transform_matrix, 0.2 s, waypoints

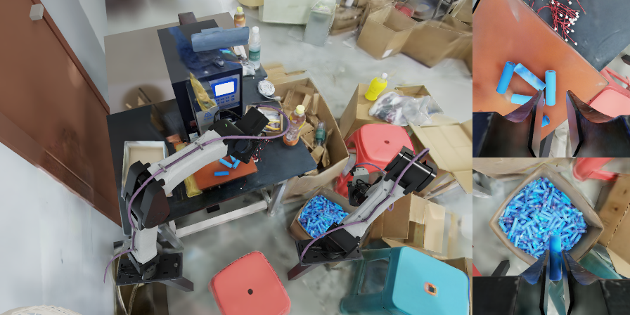R 229 -512 -124, 64 -14 -76, -6 -99 13, 14. L 312 -37 165, 50 -19 -84, -57 -81 -16, 26. Camera -150 12 887, 53 -4 -85, -10 -100 -2
right matrix: 0.767 -0.058 0.639 0.229 0.040 -0.990 -0.138 -0.512 0.640 0.131 -0.757 -0.124; gripper: 0.014
left matrix: 0.652 -0.568 0.503 0.312 -0.557 -0.808 -0.191 -0.037 0.515 -0.156 -0.843 0.165; gripper: 0.026

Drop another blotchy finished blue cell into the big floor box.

right matrix: 0.731 -0.040 0.681 0.243 0.071 -0.988 -0.134 -0.519 0.679 0.146 -0.720 -0.119; gripper: 0.000
left matrix: 0.664 -0.566 0.489 0.312 -0.563 -0.808 -0.171 -0.033 0.492 -0.162 -0.855 0.153
